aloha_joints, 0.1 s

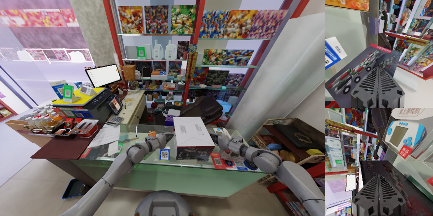R joints -76 -35 22 -97 120 -40 -16, 530 -339 147, 80 38 -46, -39 -25 -89, 0. L joints 60 24 24 -105 -127 11 23, 527 -57 140, 64 -67 -37, 51 0 86, 0. Base. Camera 62 23 743, 81 0 -58, 0 -100 1
[1.047, 0.416, 0.415, -1.833, -2.211, 0.197, 0.398, 0.00, -1.333, -0.605, 0.389, -1.697, 2.103, -0.697, -0.278, 0.00, 0.000, 0.000, 0.000]

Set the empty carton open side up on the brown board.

[1.039, 0.402, 0.426, -1.830, -2.198, 0.182, 0.402, 0.00, -1.340, -0.591, 0.380, -1.721, 2.098, -0.678, -0.288, 0.00, 0.000, 0.000, 0.000]
